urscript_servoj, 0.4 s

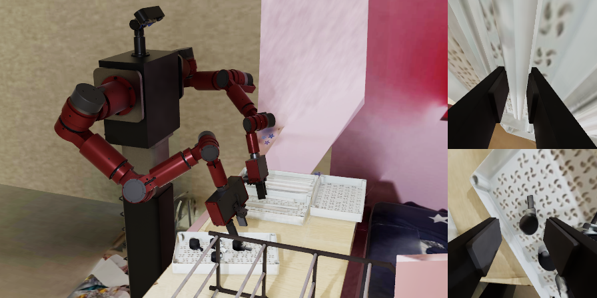R joints 144 -89 67 72 24 -102 -140, 509 -358 80, 27 16 -95, -21 -95 -22, 46. L joints -11 115 72 -40 15 -41 -40, 488 5 28, 27 -20 -94, -4 97 -22, 19. Camera 938 -1681 851, -32 88 -34, 94 34 0
servoj([2.5142, -1.5583, 1.1649, 1.2487, 0.4213, -1.7879, -2.4423]) # right
rq_move(103) # right
servoj([-0.1890, 2.0090, 1.2498, -0.7053, 0.2638, -0.7109, -0.6932]) # left
rq_move(193) # left

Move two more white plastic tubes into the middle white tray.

rq_move(104) # right
servoj([-0.1542, 2.0011, 1.2105, -0.6633, 0.3340, -0.7345, -0.7156]) # left
rq_move(212) # left
